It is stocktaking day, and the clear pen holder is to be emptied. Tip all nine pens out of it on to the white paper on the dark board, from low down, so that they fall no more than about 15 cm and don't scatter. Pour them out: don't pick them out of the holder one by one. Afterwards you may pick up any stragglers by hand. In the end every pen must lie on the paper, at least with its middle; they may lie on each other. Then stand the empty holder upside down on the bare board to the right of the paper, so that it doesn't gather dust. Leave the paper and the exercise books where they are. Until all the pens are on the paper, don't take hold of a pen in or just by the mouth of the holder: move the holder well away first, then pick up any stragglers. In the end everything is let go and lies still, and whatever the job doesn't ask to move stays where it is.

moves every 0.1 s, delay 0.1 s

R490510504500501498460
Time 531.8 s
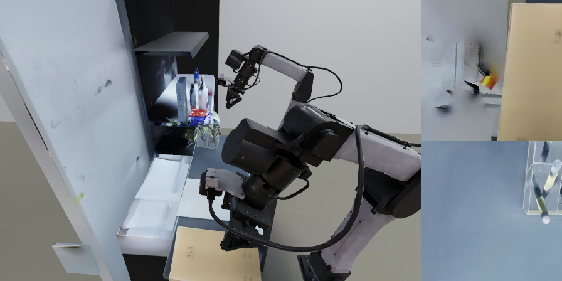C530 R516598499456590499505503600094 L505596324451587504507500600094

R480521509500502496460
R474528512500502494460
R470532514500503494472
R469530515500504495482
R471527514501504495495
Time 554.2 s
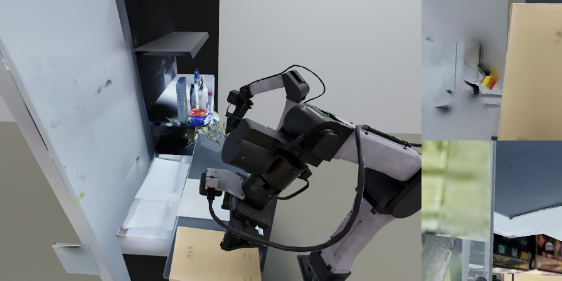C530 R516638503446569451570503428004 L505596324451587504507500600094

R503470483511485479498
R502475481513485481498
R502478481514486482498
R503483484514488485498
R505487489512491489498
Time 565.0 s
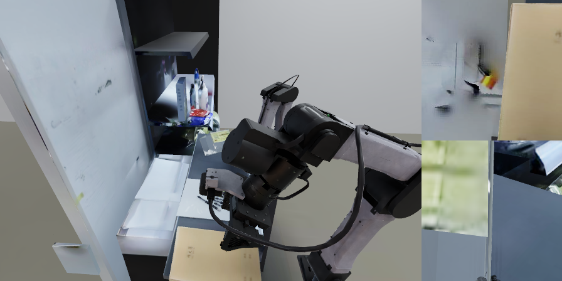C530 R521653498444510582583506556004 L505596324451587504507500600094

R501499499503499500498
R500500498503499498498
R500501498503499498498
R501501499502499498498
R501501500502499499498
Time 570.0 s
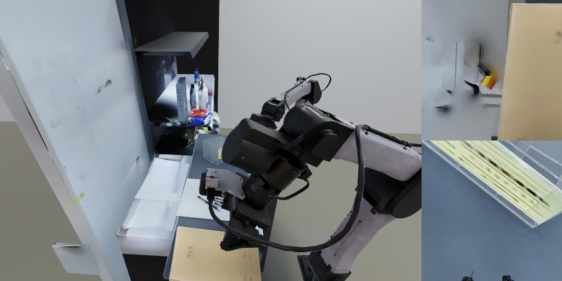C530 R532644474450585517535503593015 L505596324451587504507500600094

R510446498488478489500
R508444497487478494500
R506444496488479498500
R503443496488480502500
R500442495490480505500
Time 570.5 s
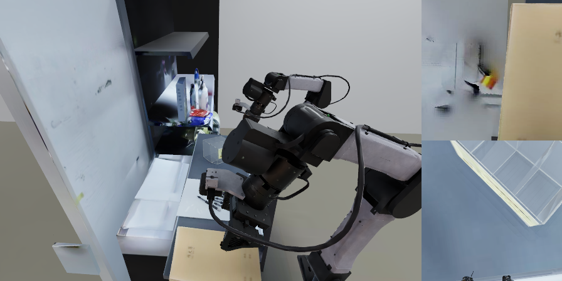C530 R532618477453588496521516596015 L505596324451587504507500600094

R497442496491481507500
R495443495493482509500
R494444496494483510500
R495456494495485509500
R496467494496487508500
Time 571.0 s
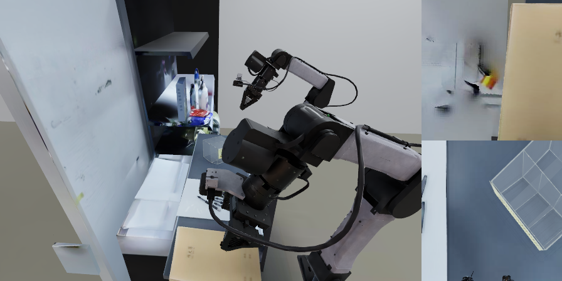C530 R530591480444581482505525597015 L505596324451587504507500600094

R498484492497489504500
R499491492497492503500
R497495493498494503500
R496496495498495503500
R495495496498496504500
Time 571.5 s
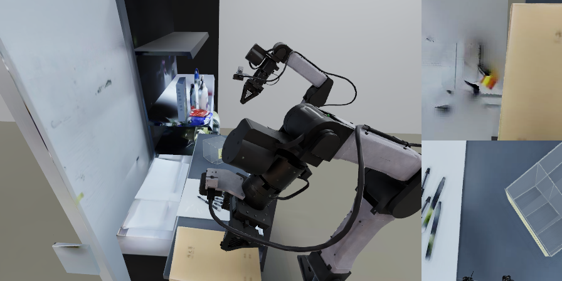C530 R531588479445580478499526596015 L505596324451587504507500600094

R495495496498497504500
R494495496498497504500
R494495496498497504500
R494495497498497504500
R494495496498497504500
R494495497498497504500
R494495497498498504500
R494495497498498504500
R494495497498498504500
R494495497498498504500
R494495497498498504500
R494495497499498504500
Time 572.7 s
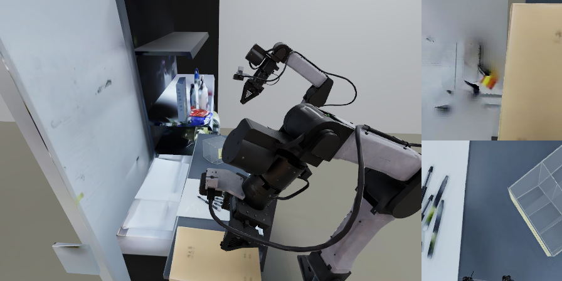C530 R531588479445580476498527596015 L505596324451587504507500600094

R495496498499498503500
R495496499500499503500
R495496500500499503500
R495497500500499503500
R494497500500499503500
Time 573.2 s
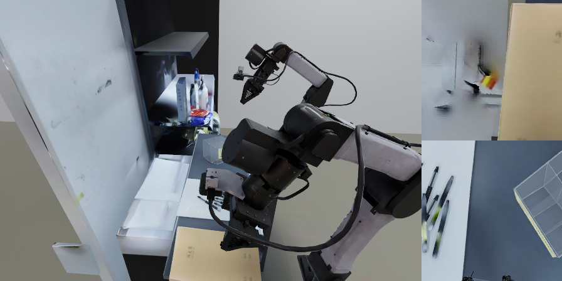C530 R531587478445580474497528596015 L505596324451587504507500600094

R495497500500499503500
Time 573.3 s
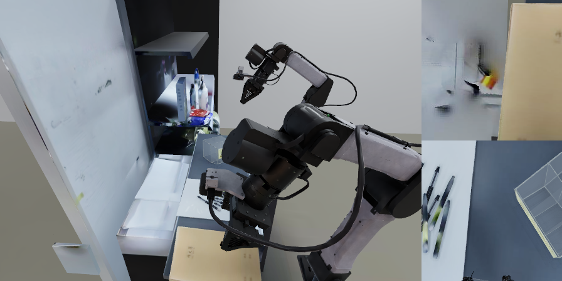C530 R531587478445580474496529596014 L505596324451587504507500600094

done
